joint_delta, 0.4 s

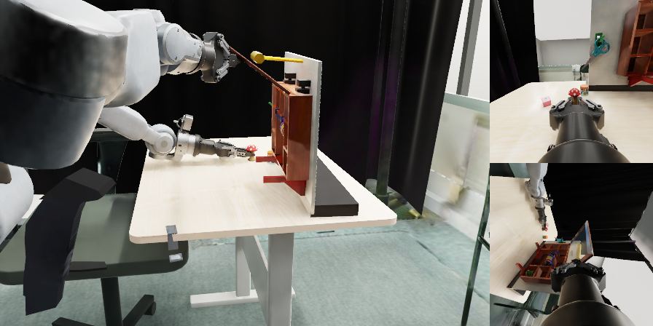R joints 0 56 -51 118 -27 -28 -15, 476 180 342, 59 80 -14, 8 11 99, 0. L joints 59 -41 -12 -54 -56 -23 15, 575 577 21, 98 0 -20, 0 -100 -1, 14. Camera 350 -734 406, 15 94 -30, 99 -15 0

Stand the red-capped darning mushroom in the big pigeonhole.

L517517494464491518484486
